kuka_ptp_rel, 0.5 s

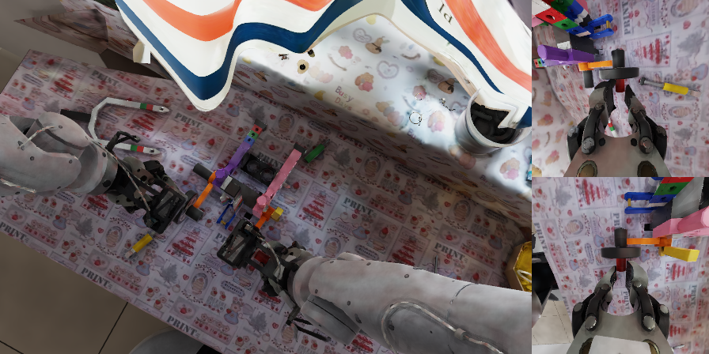R joints 15 -95 -56 -99 14 10 5, 279 87 47, 5 48 -87, 99 -12 -1, 15. L joints -7 -20 54 -101 77 -13 14, 297 291 46, 18 -53 -83, -94 15 -30, 14. Camera 202 52 1030, 20 11 -97, 46 -89 0

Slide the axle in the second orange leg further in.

R: PTP_REL {A1 0.07, A2 1.60, A3 -0.38, A4 -2.50, A5 0.66, A6 2.70, A7 -1.02}
R: GRIP(0.0)
L: PTP_REL {A1 0.25, A2 -2.09, A3 -0.54, A4 0.27, A5 0.76, A6 0.53, A7 0.07}
L: GRIP(0.0)
